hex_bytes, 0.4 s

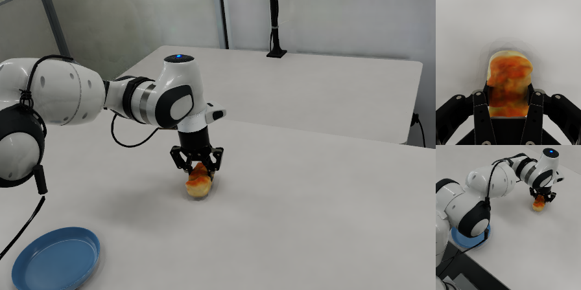R -132 703 904, -1 100 0, 97 1 -23, 51. Camera 731, -7 55 83, 99 12 0

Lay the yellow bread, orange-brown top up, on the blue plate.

8018066338008008006CC
